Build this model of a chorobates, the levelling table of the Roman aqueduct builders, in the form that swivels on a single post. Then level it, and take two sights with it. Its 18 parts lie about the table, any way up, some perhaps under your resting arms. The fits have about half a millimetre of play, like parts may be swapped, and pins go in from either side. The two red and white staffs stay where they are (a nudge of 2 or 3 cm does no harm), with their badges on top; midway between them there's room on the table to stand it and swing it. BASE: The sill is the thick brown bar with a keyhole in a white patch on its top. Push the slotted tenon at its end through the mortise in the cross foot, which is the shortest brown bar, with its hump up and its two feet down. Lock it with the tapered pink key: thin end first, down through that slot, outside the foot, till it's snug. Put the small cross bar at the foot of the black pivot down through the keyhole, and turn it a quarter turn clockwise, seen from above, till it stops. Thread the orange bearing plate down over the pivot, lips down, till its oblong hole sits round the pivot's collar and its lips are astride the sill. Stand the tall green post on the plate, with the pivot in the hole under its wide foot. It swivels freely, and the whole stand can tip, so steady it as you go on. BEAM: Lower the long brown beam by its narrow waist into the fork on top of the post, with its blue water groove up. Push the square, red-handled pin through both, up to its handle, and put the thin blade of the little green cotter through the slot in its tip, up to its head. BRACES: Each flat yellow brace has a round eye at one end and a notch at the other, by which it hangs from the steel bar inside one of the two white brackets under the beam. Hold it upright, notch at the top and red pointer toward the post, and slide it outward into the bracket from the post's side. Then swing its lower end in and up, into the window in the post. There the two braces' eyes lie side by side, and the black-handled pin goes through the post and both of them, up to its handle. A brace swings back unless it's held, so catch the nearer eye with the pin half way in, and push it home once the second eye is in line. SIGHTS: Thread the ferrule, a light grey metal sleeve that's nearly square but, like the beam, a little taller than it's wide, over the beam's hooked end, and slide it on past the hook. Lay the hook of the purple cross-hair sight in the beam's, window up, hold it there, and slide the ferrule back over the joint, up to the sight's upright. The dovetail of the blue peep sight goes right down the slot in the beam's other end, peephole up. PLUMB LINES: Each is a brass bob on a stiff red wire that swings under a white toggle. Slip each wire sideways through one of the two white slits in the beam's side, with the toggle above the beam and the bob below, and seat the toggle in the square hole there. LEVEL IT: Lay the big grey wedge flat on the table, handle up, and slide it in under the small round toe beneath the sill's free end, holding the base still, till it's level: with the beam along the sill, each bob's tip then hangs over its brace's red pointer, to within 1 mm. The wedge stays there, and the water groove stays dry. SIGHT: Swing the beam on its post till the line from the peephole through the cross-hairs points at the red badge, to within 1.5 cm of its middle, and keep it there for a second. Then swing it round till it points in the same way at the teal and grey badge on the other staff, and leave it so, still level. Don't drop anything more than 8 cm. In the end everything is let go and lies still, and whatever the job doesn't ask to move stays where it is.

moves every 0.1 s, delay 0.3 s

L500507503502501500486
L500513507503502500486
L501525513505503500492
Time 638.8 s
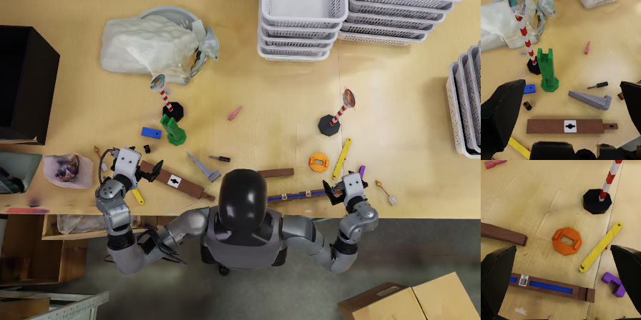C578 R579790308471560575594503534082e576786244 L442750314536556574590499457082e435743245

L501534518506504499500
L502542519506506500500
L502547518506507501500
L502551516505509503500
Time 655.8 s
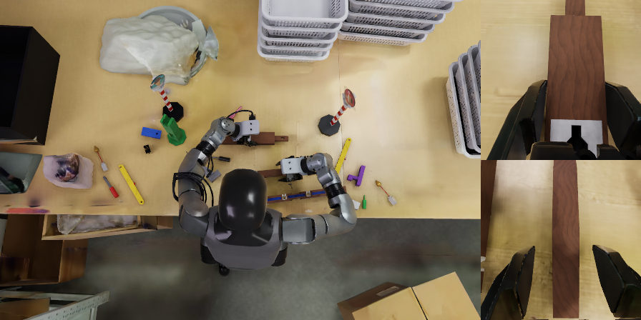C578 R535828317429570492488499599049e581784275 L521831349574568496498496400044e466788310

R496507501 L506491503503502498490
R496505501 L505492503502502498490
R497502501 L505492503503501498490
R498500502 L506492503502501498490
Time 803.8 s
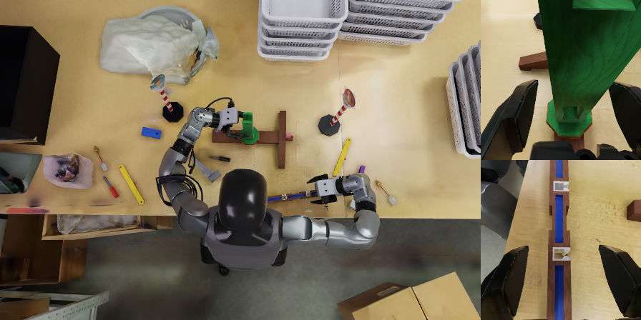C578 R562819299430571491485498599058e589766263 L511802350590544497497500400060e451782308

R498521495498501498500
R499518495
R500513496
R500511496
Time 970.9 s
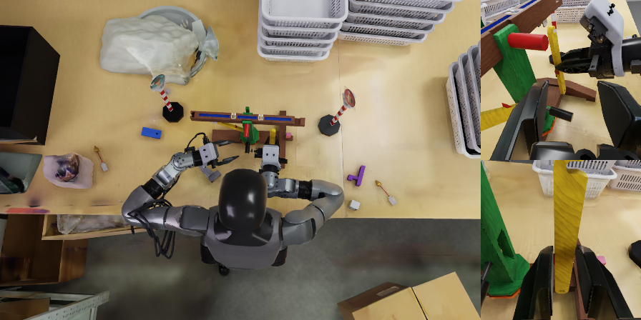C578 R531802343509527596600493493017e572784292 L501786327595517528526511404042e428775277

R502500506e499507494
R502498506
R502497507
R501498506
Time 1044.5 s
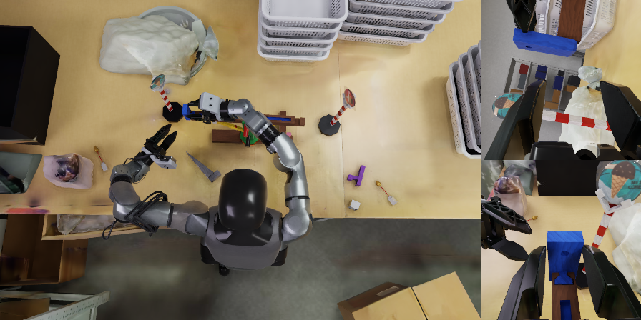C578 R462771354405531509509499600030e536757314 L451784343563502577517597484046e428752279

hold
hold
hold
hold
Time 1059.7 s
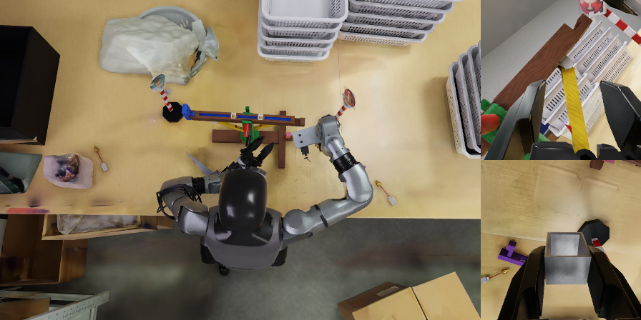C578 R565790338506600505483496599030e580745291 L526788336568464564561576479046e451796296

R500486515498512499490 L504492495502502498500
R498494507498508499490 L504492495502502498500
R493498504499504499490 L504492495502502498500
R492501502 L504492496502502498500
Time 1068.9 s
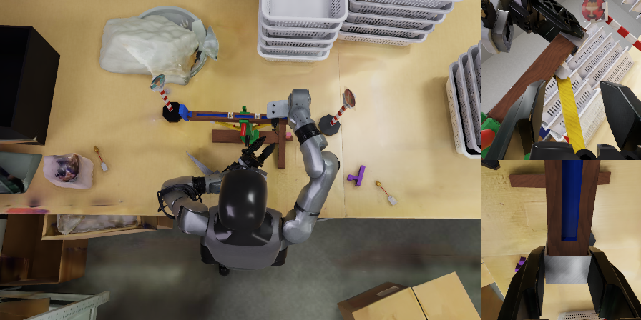C578 R546780349508600500509500600030e553727303 L528786335568461562562576479046e452796296

R497501500
R498500500
R498500500
hold
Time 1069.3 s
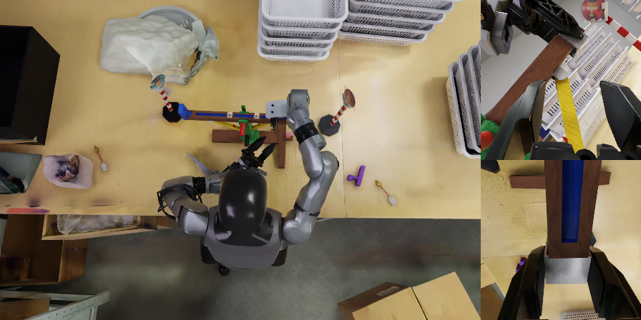C578 R546780349509600500509499600030e552727303 L528786335568461562562576479046e452796296

hold
hold
R498501499
hold
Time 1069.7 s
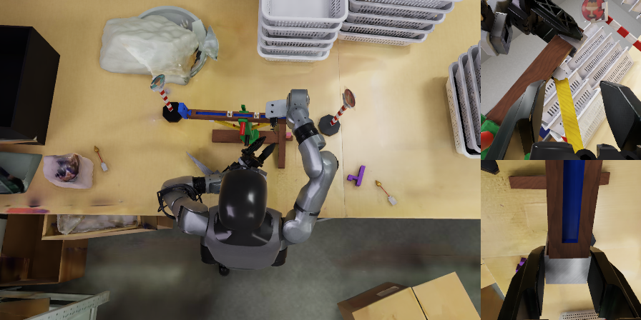C578 R545780349508600500509499600030e552727303 L528786335568461562562576479046e452796296

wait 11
R502500500
R503500499500501501500
R505500498
R505500498
R506499499500501501500
R508499500
R509499500
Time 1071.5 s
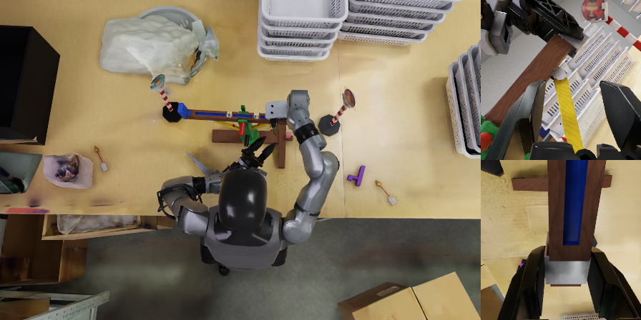C578 R545780348507600499509500600030e553727303 L528786335568461562562576479046e452796296

R509499500
R510499499
R510499499501503500500
R511499499501503500500
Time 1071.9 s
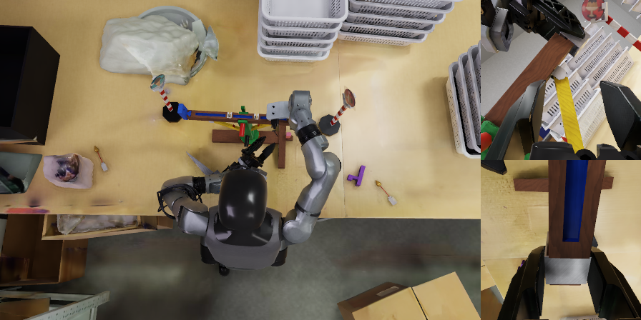C578 R545780347505600499508501600030e554727303 L528786335568461562562576479046e452796296

R510499500
R509499501
R508498501
R508498501
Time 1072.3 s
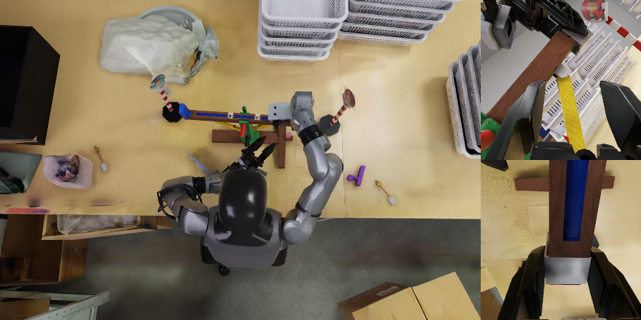C578 R546780347504600499508501600030e555727302 L528786335568461562562576479046e452796296

R508498501
R508498501
R508498501
R508498501
R508498501
R508498501
R506498501
R504499501
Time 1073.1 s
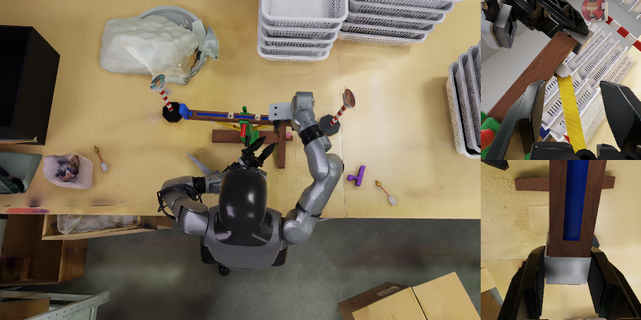C578 R547780347503600499508501600030e555727302 L528786335568461562562576479046e452796296

R502500501
hold
hold
R501499500500501498500
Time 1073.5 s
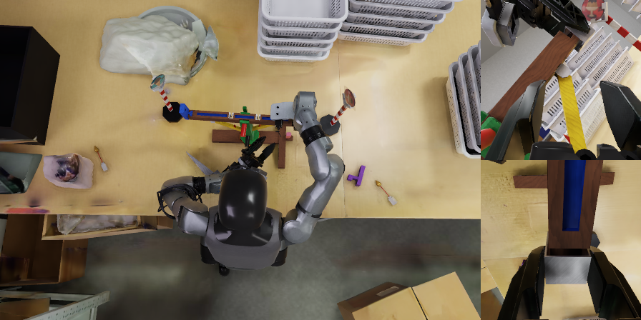C578 R548780347504600499509500600030e556727302 L528786335568461562562576479046e452796296

R500497501500501496500
R499496501500501495500
R499496501500500494500
R499496500500501494500
R499496500500501494500
R500498500500501496500
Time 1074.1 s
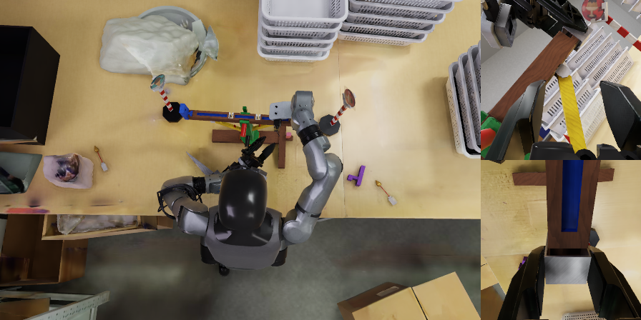C578 R548779347508600499510500599030e554726302 L528786335568461562562576479046e452796296

hold
hold
hold
hold
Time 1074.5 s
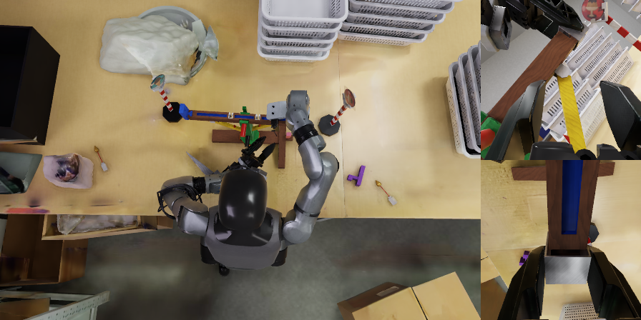C578 R547778347513599499511500599030e552726302 L528786335568461562562576479046e452796296

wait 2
R498500501
R497500501
R496500501
R496501500499500500500
R494501500
R494501500
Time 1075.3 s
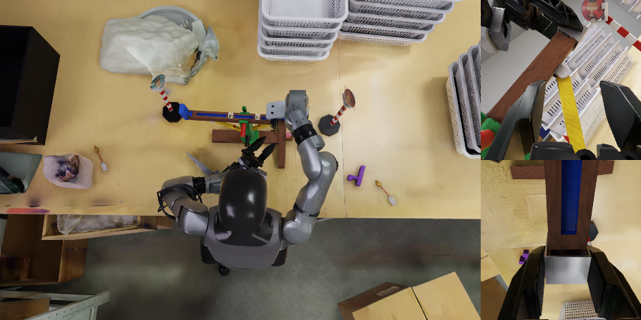C578 R547778347514599499511499599030e551726303 L528786335568461562562576479046e452796296

R494502500
R493502500
R494502500
R496502500
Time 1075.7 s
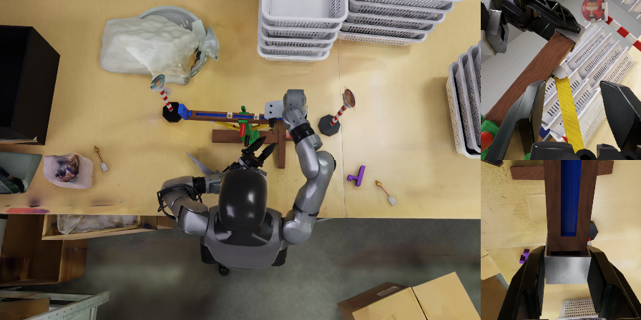C578 R546778348516599499511499599030e550726303 L528786335568461562562576479046e452796296

R497502499
R497502500
R497502499
R497502499
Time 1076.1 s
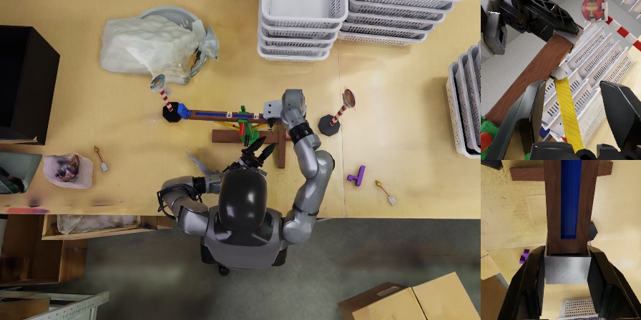C578 R545778348516599499511499599030e549726303 L528786335568461562562576479046e452796296

R497502499
R498502499
R498502499
R498502499
R498502499
R498502499
R498502499
R498501499
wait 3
R498499500
R497499501
R496500501
R498500501
R498500501
R498500501
hold
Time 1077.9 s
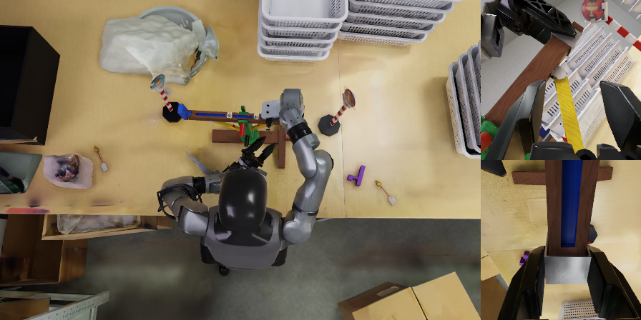C578 R544778348515599499510500599030e548726304 L528786335568461562562576479046e452796296

hold
hold
hold
hold
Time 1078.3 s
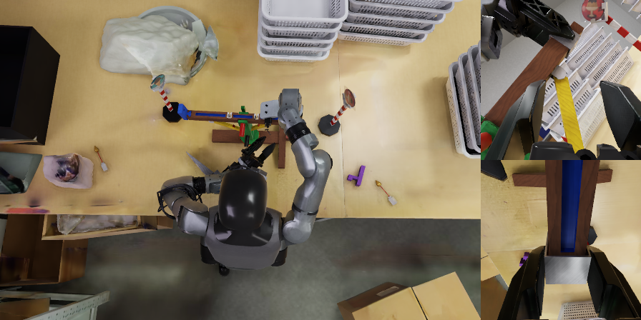C578 R543778348515599499510500599030e548726304 L528786335568461562562576479046e452796296

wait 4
R499500500499500499500
hold
R498500501
R497500501
R497500500
R497500500
R497500500
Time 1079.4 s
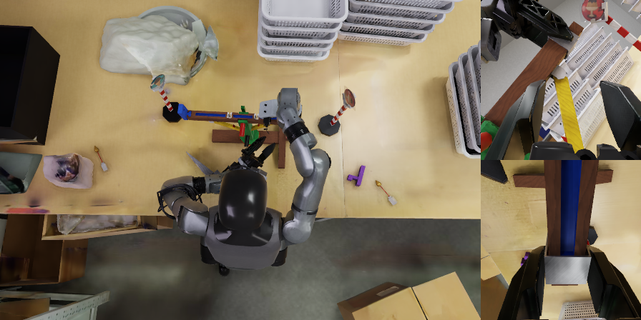C578 R542778348515599498511501599030e547727304 L528786335568461562562576479046e452796296

R497500500
R496500501
R495501501
R496500501
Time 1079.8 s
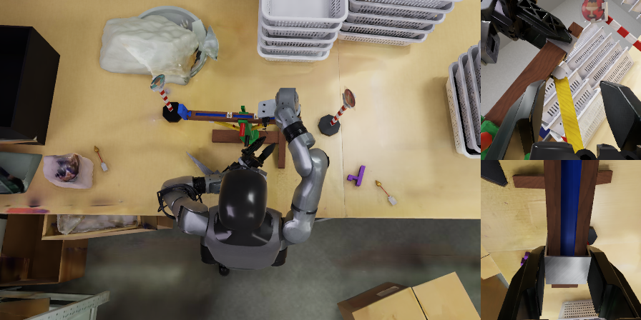C578 R541778348516599498511500599030e546727304 L528786335568461562562576479046e452796296

R497500500
R496500500
R496500500
R496500500
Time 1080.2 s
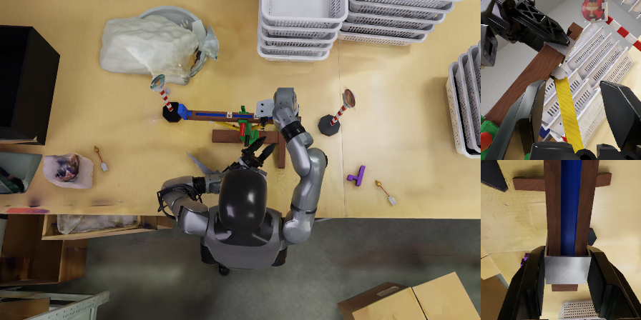C578 R540778349516599498511500599030e545727305 L528786335568461562562576479046e452796296

R496500500
R496500500
R498500500
hold
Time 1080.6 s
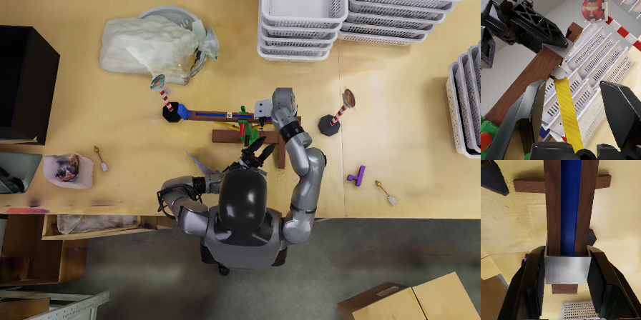C578 R539778348516599498511500599030e544728305 L528786335568461562562576479046e452796296

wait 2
R501501500
R502502500500499501500
R504503499500499502500
R504502499
R503502499500500502500
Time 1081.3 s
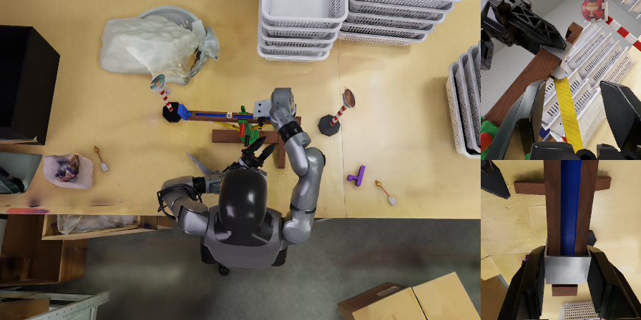C578 R538778348516599498511500599030e544728305 L528786335568461562562576479046e452796296

R503502500501500502500
R503503499501500503500
R502503499
R502502499
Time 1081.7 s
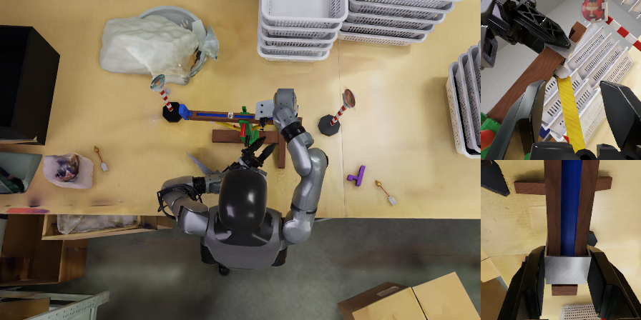C578 R540779348514599498511500599030e546727305 L528786335568461562562576479046e452796296

R503502499500500502500
R504502499
R502502499500500503500
hold
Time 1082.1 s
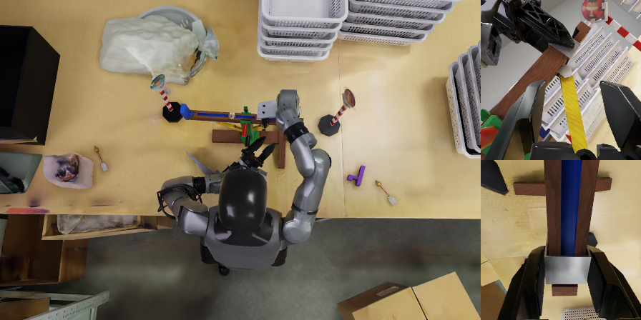C578 R541780348512599499511500599030e548727304 L528786335568461562562576479046e452796296

hold
hold
hold
hold
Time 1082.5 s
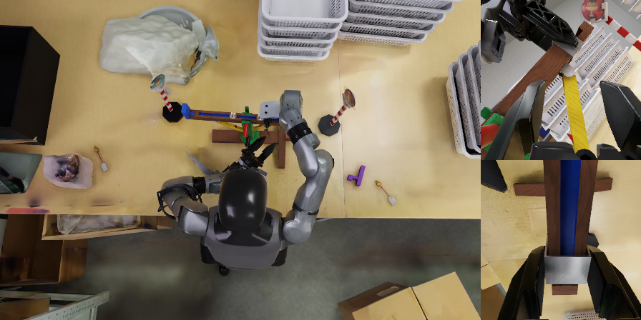C578 R542780348510600499512500599030e549727304 L528786335568461562562576479046e452796296

hold
R500500500500500500526
R500500500500500500526
R500500500500500500516
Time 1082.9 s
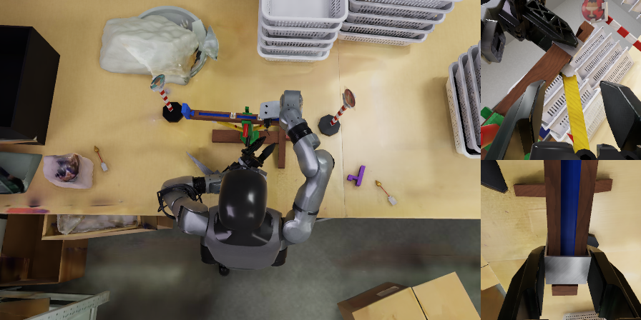C578 R541780348509600499511500599030e549727304 L528786335568461562562576479046e452796296

hold
hold
hold
R493500501
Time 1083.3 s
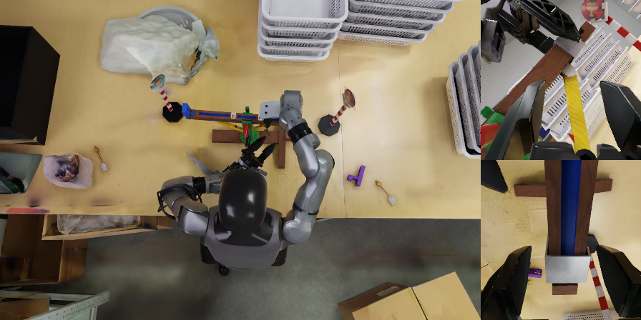C578 R541780348509600499511500599055e549727304 L528786335568461562562576479046e452796296

R485501502
R475502503
R470502504
R482494502503502500500
R498486500507503500500
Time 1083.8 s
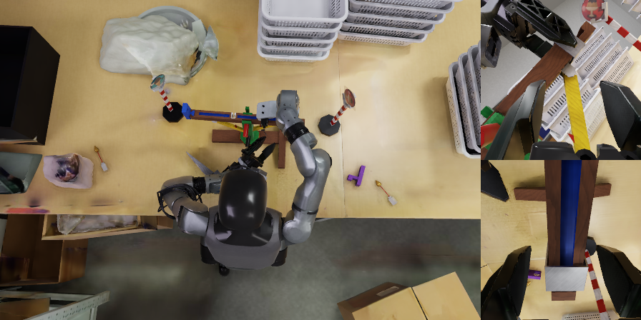C578 R538781348509600499510500599056e547727304 L528786335568461562562576479046e452796296

R514477497512504498500
R521474495515504497500
R529478493516506497500
R534486491516506496500
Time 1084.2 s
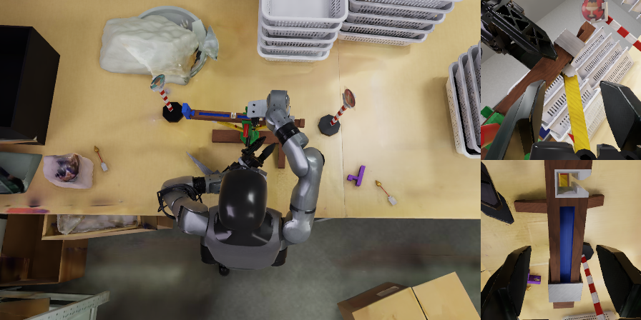C578 R533778349509600504512495599056e544726304 L528786335568461562562576479046e452796296

R536497492515510497500
R533504492514512499500
R530510492513516502500
R529511493513519504500
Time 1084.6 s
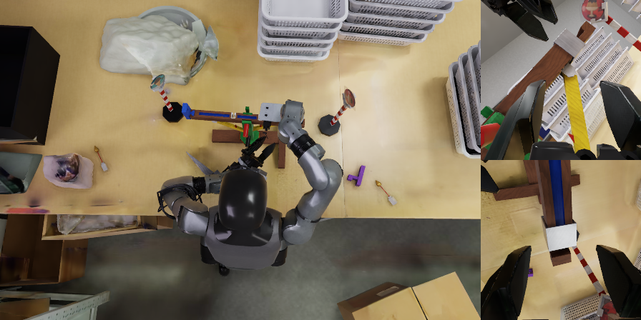C578 R543769347511596525519474595056e554719295 L528786335568461562562576479046e452796296

R527515493512520505500
R527518492511521506500
R527521491510520508500
R527522491510520508500
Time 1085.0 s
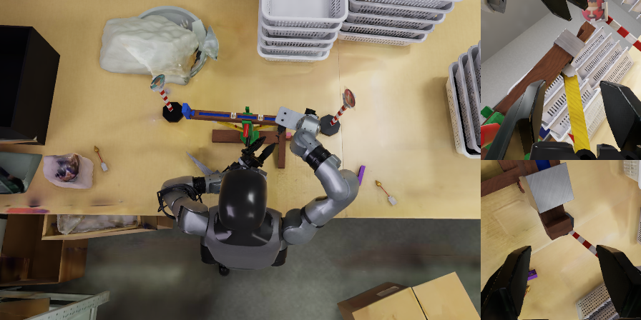C578 R554772345513591538540460583056e564720289 L528786335568461562562576479046e452796296

R527525492510520509500
R528527492510520510500e527526485
R533534491511522512500e527529480
R536536491511524513500
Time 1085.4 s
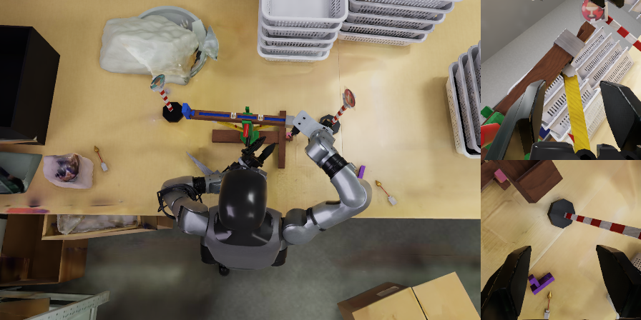C578 R566780342516587546565456562056e574726285 L528786335568461562562576479046e452796296

R535537492511525514500
R538542490509526515500
R538542489507526515500
R538540489506526515500
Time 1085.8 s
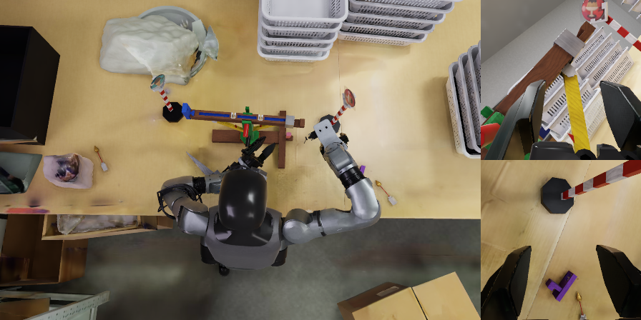C578 R580793337518584551586462533056e583736277 L528786335568461562562576479046e452796296

R533533491504523513500
R528528491503521512500
R520520494501516509500
R514515495501513507500
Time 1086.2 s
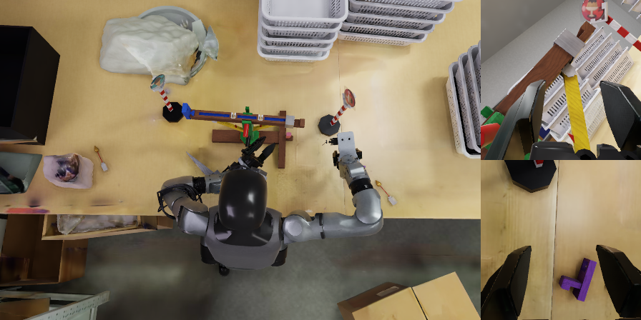C578 R594808331520584550597477500056e586741273 L528786335568461562562576479046e452796296

R511511495500510506500
R508508498500509506500
R506499509503508506500
R505494516505507506500
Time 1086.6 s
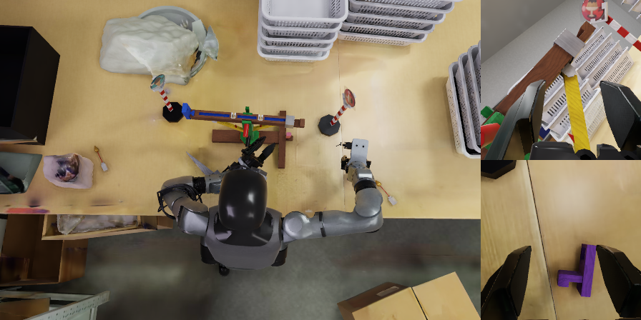C578 R603817326522587544597486479056e586744274 L528786335568461562562576479046e452796296

R505490519504505505500
R508492512501504504500
R511499497494502503500
R511502490491501503500
